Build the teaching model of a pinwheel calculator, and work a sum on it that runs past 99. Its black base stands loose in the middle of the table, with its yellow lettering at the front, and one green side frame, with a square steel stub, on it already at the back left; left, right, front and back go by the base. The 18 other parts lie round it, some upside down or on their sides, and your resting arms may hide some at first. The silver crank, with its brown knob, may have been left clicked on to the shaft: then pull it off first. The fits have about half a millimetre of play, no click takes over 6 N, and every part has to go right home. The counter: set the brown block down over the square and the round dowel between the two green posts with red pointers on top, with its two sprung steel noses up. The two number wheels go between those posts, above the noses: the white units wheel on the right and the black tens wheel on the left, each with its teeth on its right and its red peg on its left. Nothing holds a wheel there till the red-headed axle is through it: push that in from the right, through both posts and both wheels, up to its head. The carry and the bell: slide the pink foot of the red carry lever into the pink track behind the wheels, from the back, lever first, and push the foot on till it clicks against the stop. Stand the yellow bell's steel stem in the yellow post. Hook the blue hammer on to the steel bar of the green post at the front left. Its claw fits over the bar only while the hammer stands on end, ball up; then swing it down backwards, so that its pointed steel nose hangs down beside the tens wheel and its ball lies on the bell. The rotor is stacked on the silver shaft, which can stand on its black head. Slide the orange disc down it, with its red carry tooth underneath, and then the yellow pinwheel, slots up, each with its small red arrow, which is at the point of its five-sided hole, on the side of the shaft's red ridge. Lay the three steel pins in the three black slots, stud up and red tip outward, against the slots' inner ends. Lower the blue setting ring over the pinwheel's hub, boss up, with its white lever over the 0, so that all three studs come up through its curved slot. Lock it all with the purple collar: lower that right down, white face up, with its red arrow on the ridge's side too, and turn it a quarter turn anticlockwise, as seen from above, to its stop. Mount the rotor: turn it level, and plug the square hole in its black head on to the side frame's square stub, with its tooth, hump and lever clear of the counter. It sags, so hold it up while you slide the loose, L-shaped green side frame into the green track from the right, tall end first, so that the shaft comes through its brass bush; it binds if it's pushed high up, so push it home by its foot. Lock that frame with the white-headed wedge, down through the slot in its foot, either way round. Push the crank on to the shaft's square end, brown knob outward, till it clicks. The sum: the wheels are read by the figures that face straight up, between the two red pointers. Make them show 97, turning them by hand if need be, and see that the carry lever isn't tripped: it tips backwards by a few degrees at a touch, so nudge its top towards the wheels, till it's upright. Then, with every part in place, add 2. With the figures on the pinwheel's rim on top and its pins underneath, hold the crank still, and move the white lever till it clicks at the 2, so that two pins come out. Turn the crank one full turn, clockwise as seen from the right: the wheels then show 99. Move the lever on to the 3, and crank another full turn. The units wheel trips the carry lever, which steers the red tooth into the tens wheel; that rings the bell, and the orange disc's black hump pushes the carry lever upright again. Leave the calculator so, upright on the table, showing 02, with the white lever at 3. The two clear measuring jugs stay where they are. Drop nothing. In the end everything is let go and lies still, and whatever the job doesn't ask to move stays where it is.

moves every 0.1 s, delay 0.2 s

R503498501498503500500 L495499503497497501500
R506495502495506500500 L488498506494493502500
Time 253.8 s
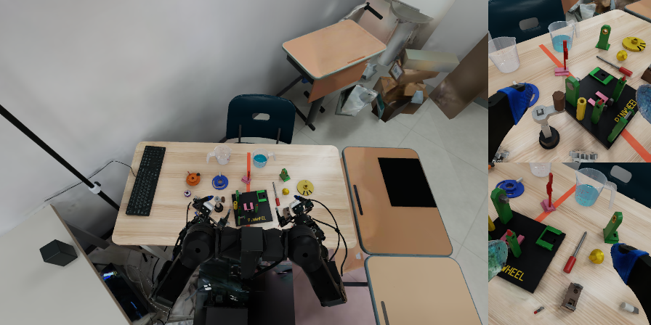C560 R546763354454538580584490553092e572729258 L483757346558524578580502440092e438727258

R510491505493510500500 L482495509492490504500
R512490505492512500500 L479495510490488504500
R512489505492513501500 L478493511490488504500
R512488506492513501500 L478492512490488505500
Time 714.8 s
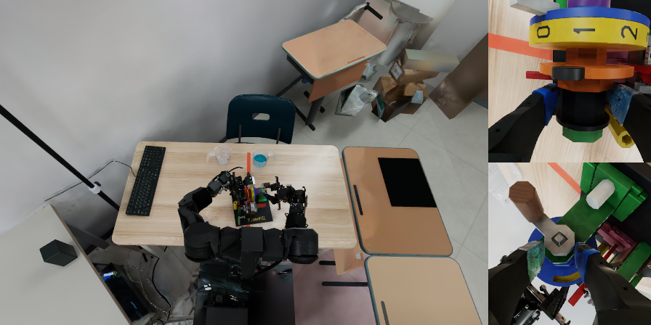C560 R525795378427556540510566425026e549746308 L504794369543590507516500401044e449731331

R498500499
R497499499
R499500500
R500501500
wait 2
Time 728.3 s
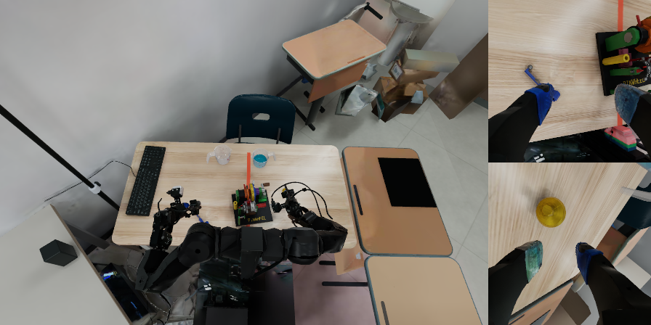C560 R556798377501571570466434567029e585729305 L453762350535575556592460496054e427723266

R498509499
R498509499
R498507498
R498504498e496506496
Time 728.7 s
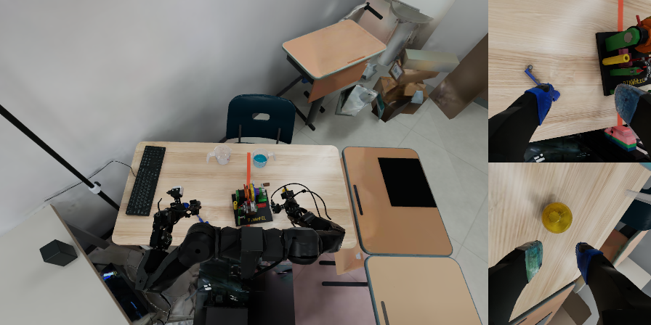C560 R556801377501571570466434567029e583730305 L453762350535575556592460496054e427723266

R497503499e497505496
R498502499
hold
hold
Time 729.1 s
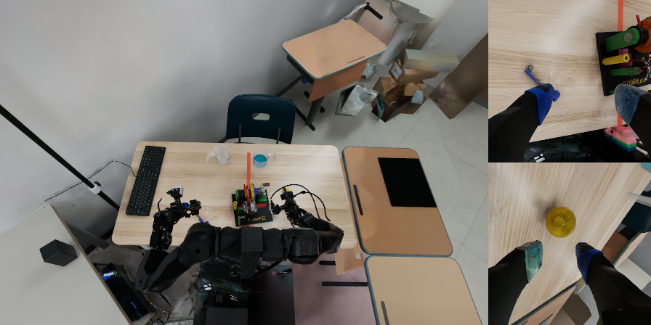C560 R555802376500571570466434567029e582732304 L453762350535575556592460496054e427723266

R501501500501497499500
R502501499502494498500
R505501498503490498500
R508501497503487497500
R511502497503487495500
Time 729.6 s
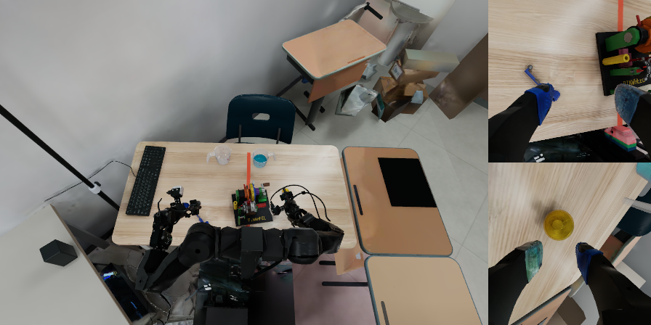C560 R554803376496570571462433563029e583731304 L453762350535575556592460496054e427723266

R509501499504487496500
R508500498504486497500
R510501498504486496500e503498494
R508500499502493497500e501501494
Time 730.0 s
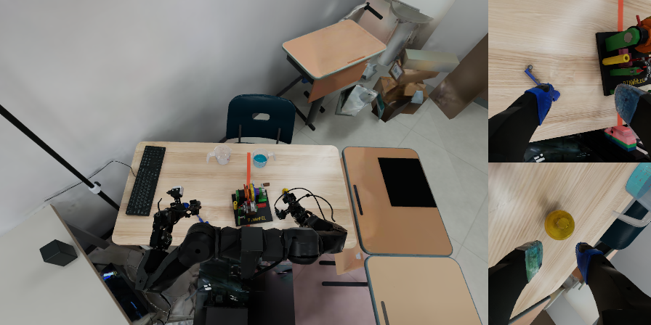C560 R556803375485567573447432551029e585729304 L453762350535575556592460496054e427723266

R505501499
hold
hold
hold
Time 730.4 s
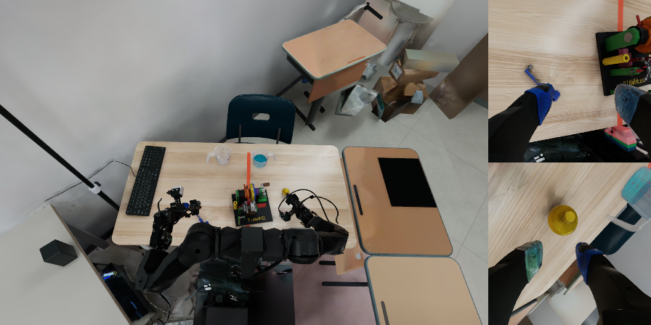C560 R559803374480565573441433544029e585729302 L453762350535575556592460496054e427723266

R499499500499504501500
R497499501497508502500
R494498502496512503500
R492498503496515504500
R491498501497510504500
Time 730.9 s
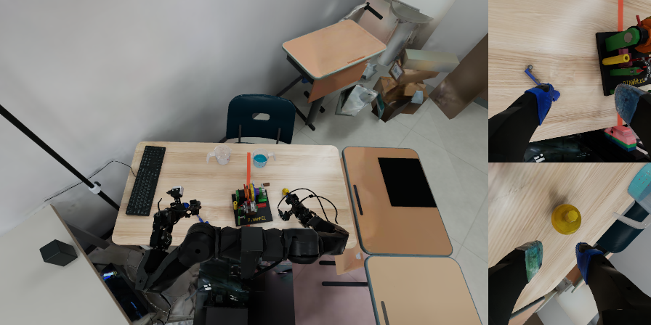C560 R559804374486568572445434551029e585729302 L453762350535575556592460496054e427723266

R491498501497510503500
R494498501496514503500
R491498502497510503500
R495499501499504501500
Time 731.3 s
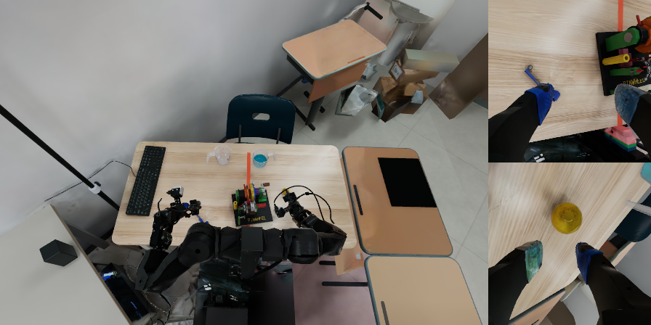C560 R558803375495571570456435562029e584731302 L453762350535575556592460496054e427723266

hold
hold
hold
hold
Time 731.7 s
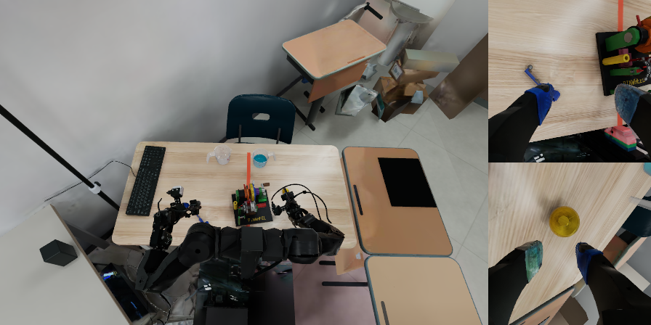C560 R556803375499573569463436567029e582732302 L453762350535575556592460496054e427723266

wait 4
R500502502
R500504504500500501500
R500505506
R501505507501500501500
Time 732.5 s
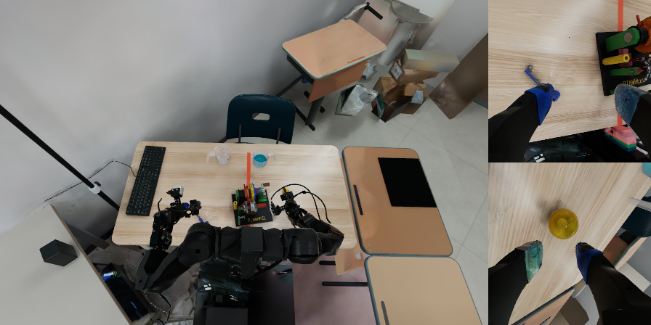C560 R555803375499573569464436567029e582733302 L453762350535575556592460496054e427723266

R500505507
R501504506501499501500
R501503507
R501505507
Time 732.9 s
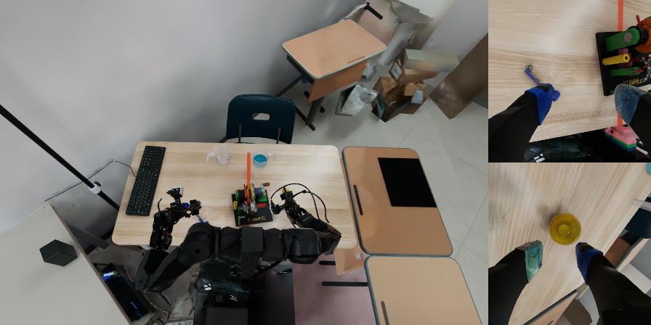C560 R555806377498573569466435568029e580734304 L453762350535575556592460496054e427723266

R499505506
R499505506
R500505506
R501504506
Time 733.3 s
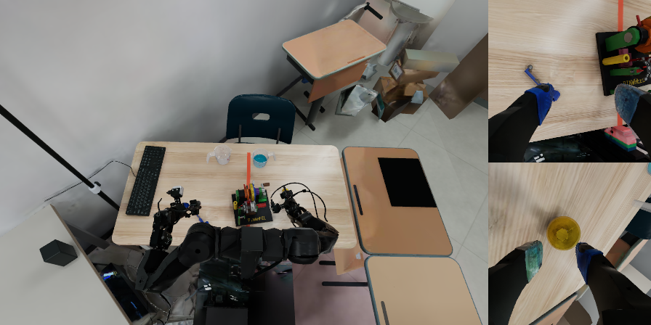C560 R555808380497572569466434567029e578735305 L453762350535575556592460496054e427723266

R501504505
R500504506
R499505507
R500504506
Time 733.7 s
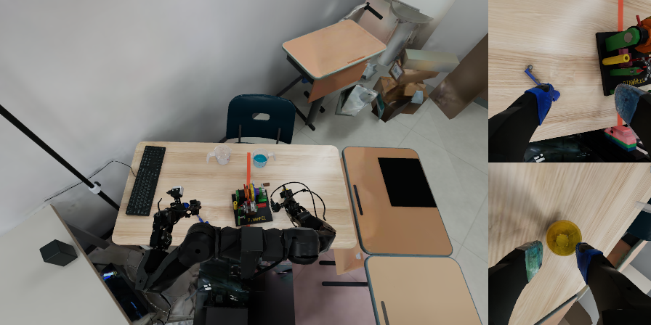C560 R555809381497572569466434567029e576736307 L453762350535575556592460496054e427723266

R500501503
R501500502
hold
hold
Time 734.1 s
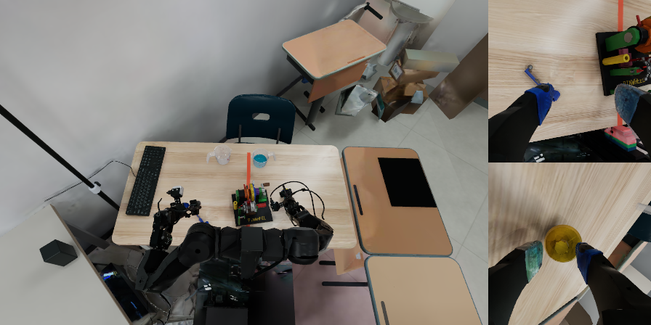C560 R555811383497572569466434567029e574737308 L453762350535575556592460496054e427723266

hold
hold
hold
hold
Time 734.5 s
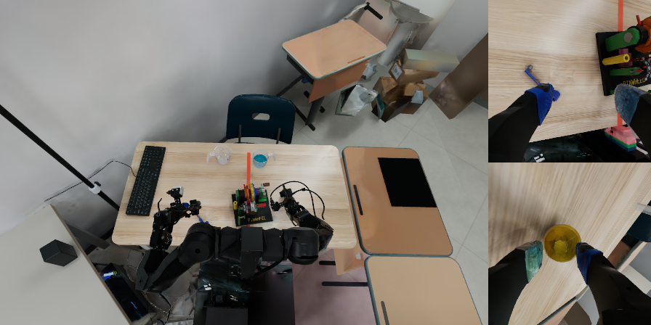C560 R555811383497572569465434567029e574737308 L453762350535575556592460496054e427723266

R500500500500500501471
R499500500500500501471
R500500500500500500485
R501500500500500500489
R500500500500500500489
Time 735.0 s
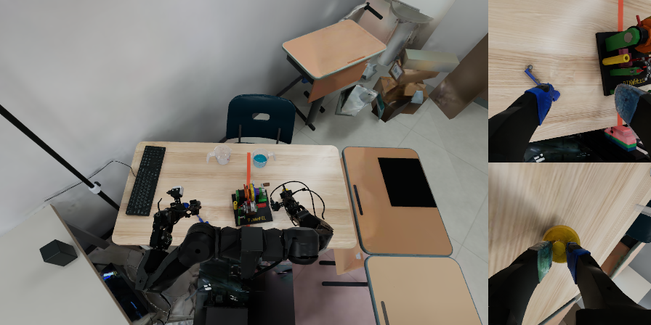C560 R555811383496572569465434567011e574737309 L453762350535575556592460496054e427723266

R500500500500500500489
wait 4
R501486500
R501472500
R501453501
R499443502
R497439502
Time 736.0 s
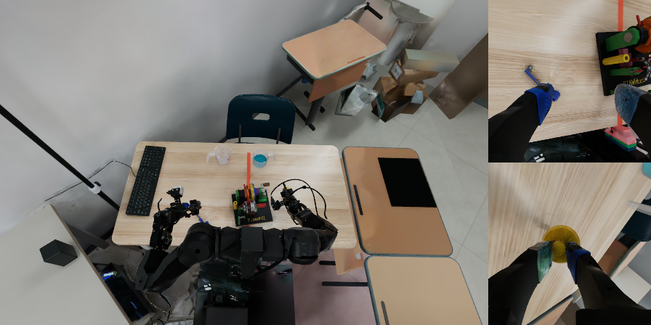C560 R555804383496573569465435567011e579734307 L453762350535575556592460496054e427723266

R496439502
R490442500500503504490
R482446497498506507490
R471466493495508510490
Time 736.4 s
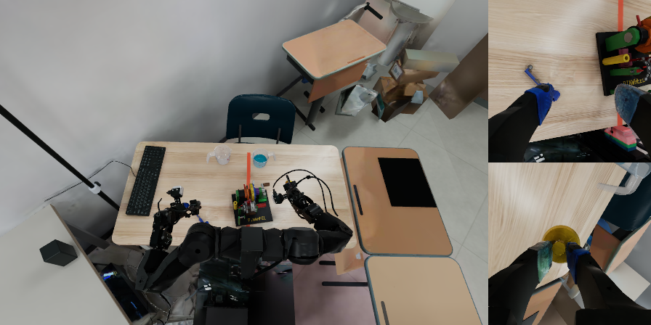C560 R555782382497574568467435569011e587726304 L453762350535575556592460496054e427723266

R469482492494510511490e493503513
R464495489493511513490e490505516
R466496491494511512490
R465498490493511513490
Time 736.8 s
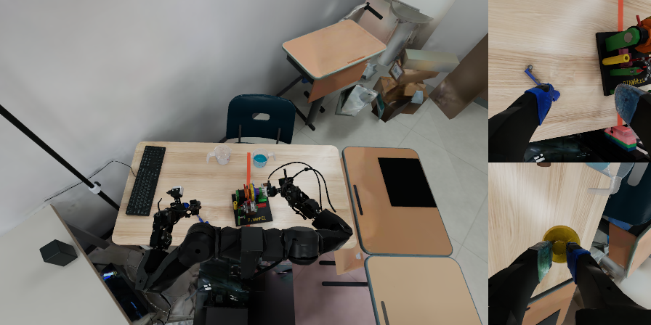C560 R544770379495579561487439578011e586726307 L453762350535575556592460496054e427723266

R466497490492511513490
R467498489492512513490e484508513
R466498490493512514490e485506513
R467498490493511512490
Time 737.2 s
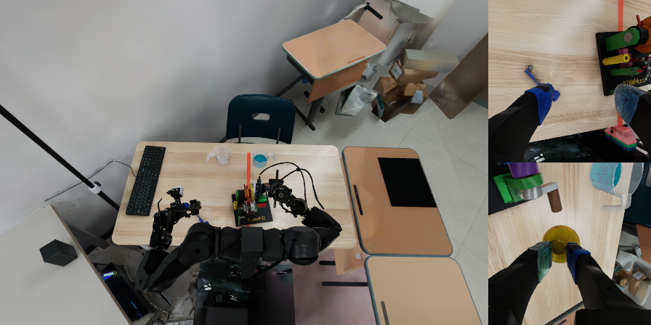C560 R531770375490584553512448585011e579732311 L453762350535575556592460496054e427723266

R466499489492511513490
R467500489491512513490
R469501489491512513490
R468501488491512513490
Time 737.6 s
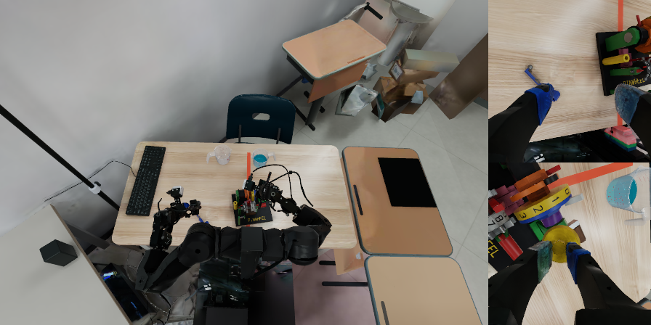C560 R517769371482587547534461586011e571736315 L453762350535575556592460496054e427723266

R468501488491512513490e482505506
R468501488491512513490e483503506
R469500490491512512490
R466502489491511513490
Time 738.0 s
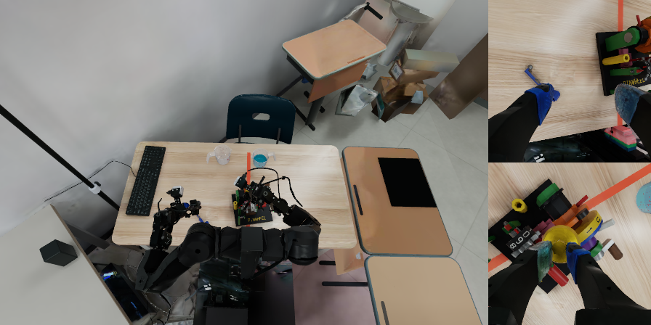C560 R505770367474588540553478582011e563739317 L453762350535575556592460496054e427723266

R469506488491511512490
R481505492494507507490e492501501
R492510498498504503490e502498503
R498516502
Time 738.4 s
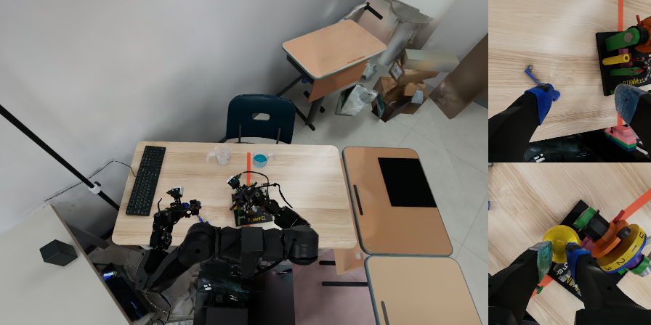C560 R491771362464587533568500573011e555742316 L453762350535575556592460496054e427723266

R502520500499502500490
R501516499
R500513499499501501490
R501508499
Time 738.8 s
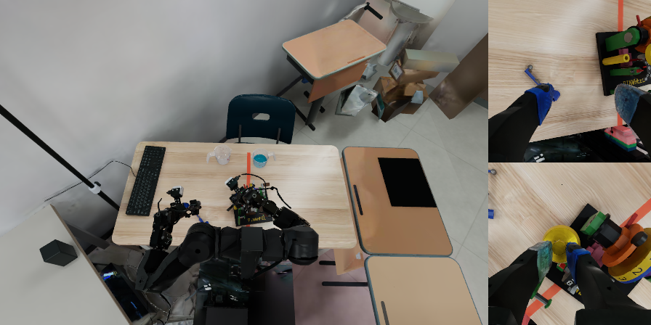C560 R489776362462586534571503571012e555742316 L453762350535575556592460496054e427723266

R501507499e504498503
R502507501e504497504
R505507503
R504507503
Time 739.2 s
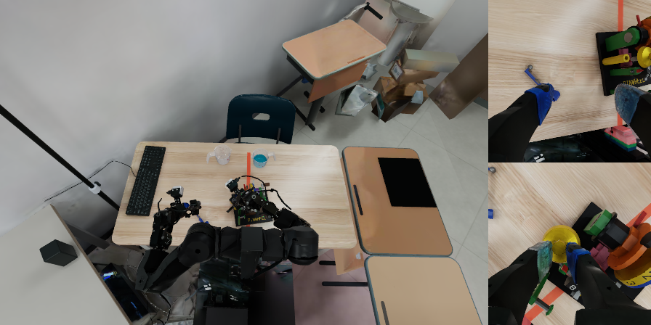C560 R489779362462586533571504571011e555742315 L453762350535575556592460496054e427723266

R503507502
R502505501
R501503499
R501502499
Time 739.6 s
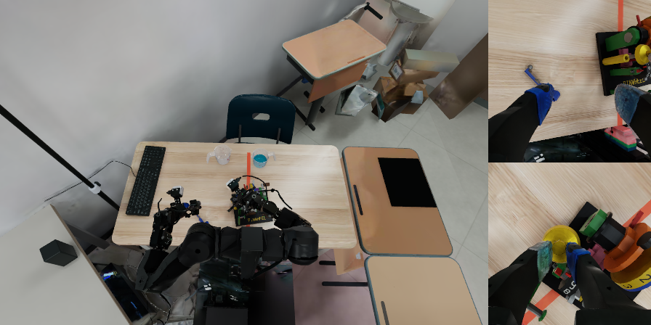C560 R490781363462586534571504570011e556742316 L453762350535575556592460496054e427723266

R501502499
hold
hold
hold
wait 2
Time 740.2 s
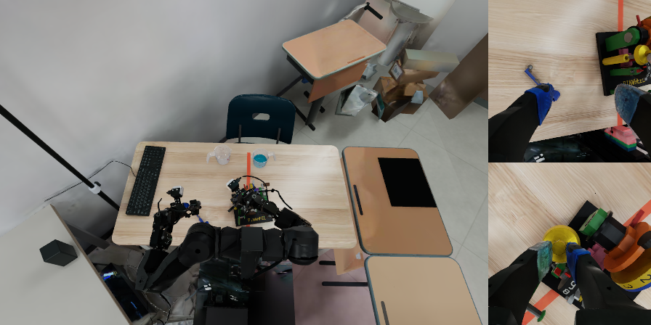C560 R490782363462586534571504570011e556742316 L453762350535575556592460496054e427723266

hold
R500501500
R501503499500501499490
R501504499
R500503500
R500502501
R500502501
R499502501
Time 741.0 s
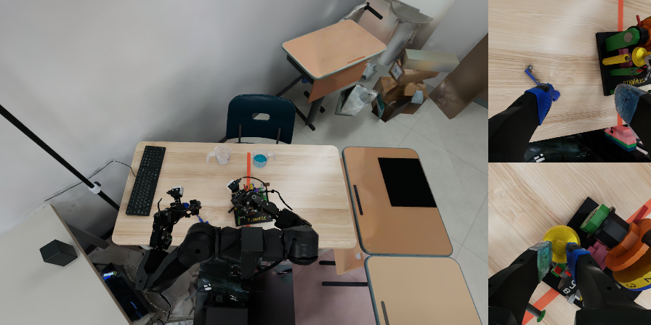C560 R490783363463587533571504570011e556742315 L453762350535575556592460496054e427723266

R499502501
R500503500
R500503499
R500503499
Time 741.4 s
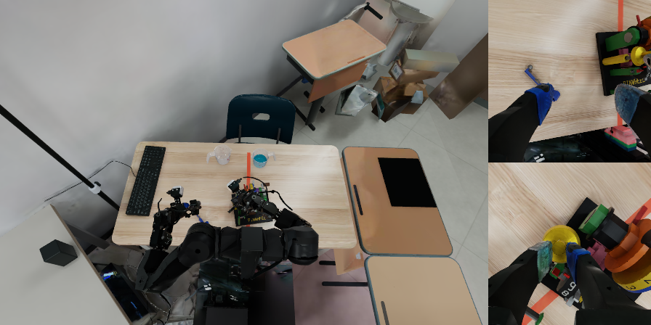C560 R490784363463586534572504569011e556742315 L453762350535575556592460496054e427723266

hold
hold
hold
hold
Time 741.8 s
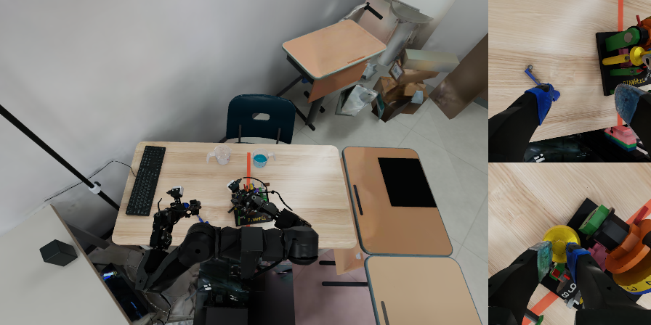C560 R490785363463586534572503569011e556742315 L453762350535575556592460496054e427723266

R500501500501501499490
hold
hold
hold
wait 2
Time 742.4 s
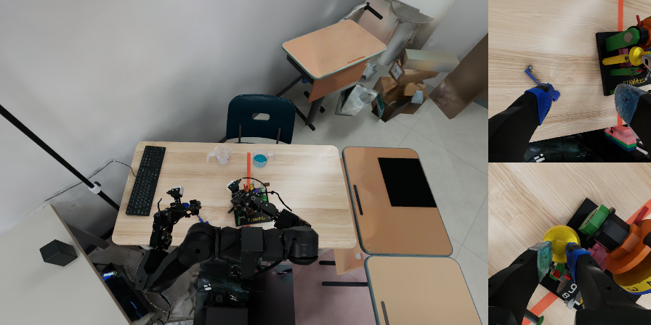C560 R490785363463586535572502569011e556743315 L453762350535575556592460496054e427723266

R500502500
R500505500
R500507500
R500508500
R500508500
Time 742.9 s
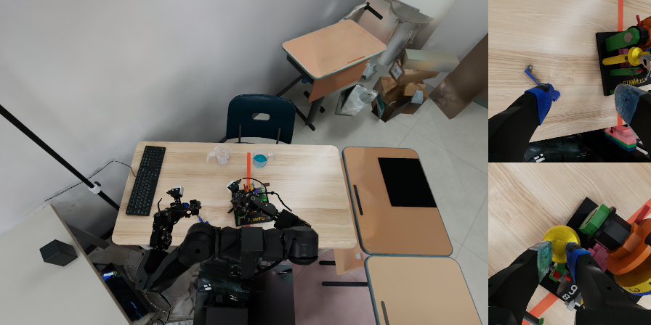C560 R490786363464586535573502569011e555743314 L453762350535575556592460496054e427723266

R500508500
R500504500
R500500500
hold
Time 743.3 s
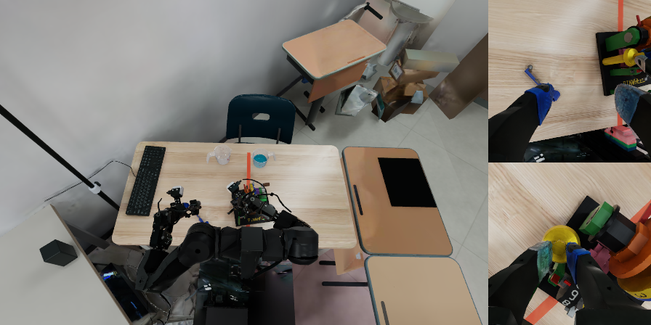C560 R490788363464586536573503568011e555743314 L453762350535575556592460496054e427723266

hold
hold
R500499500
R499499500
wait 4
R500499500500500500514
R500500500500500500512
R499499500500500501508
